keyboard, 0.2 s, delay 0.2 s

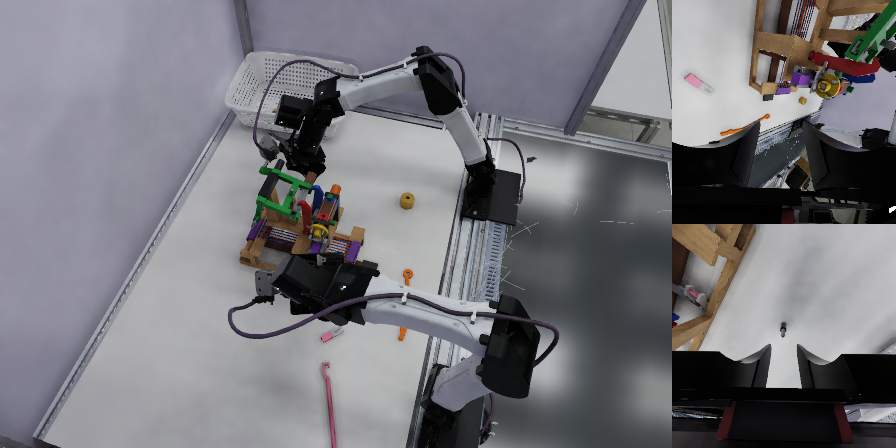R -80 1000 857, -34 93 -12, -35 -1 94, 35. L -17 871 488, -18 71 68, -2 -70 72, 60. Camera 1074, -1 82 57, 100 1 0

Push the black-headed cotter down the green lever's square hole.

R> a1 f4 x1
